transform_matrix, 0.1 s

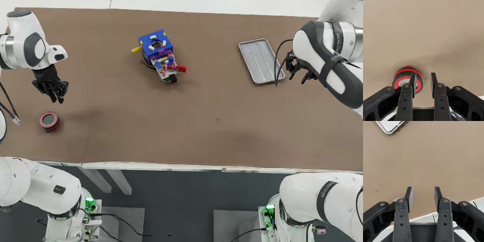R 383 -384 248, 0 0 -100, -37 -93 0, 38. L 358 483 91, -29 -4 -96, -15 -98 8, 27. Camera -181 9 1031, 44 0 -90, 3 -100 2
right matrix: 0.927 -0.374 -0.003 0.383 -0.374 -0.927 0.002 -0.384 -0.003 -0.001 -1.000 0.248; gripper: 0.038
left matrix: 0.944 -0.155 -0.291 0.358 -0.172 -0.984 -0.036 0.483 -0.281 0.084 -0.956 0.091; gripper: 0.027

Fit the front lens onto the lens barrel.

right matrix: 0.927 -0.375 -0.003 0.383 -0.375 -0.927 0.002 -0.384 -0.003 -0.001 -1.000 0.247
left matrix: 0.964 -0.036 -0.264 0.337 -0.046 -0.998 -0.032 0.507 -0.262 0.043 -0.964 0.091; gripper: 0.026
